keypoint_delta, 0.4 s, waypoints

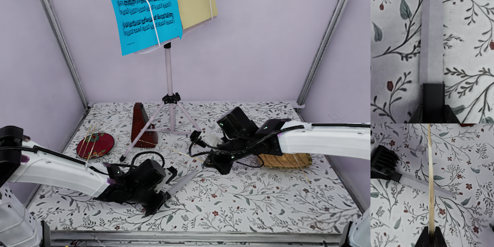R 63 530 425, -56 78 27, 43 0 90, 4. L -91 645 369, 36 86 36, 70 0 -71, 24. Camera 663, -1 65 76, 100 2 0

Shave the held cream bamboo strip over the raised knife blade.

R500504502502500502498500494 L509456494482500516516500482
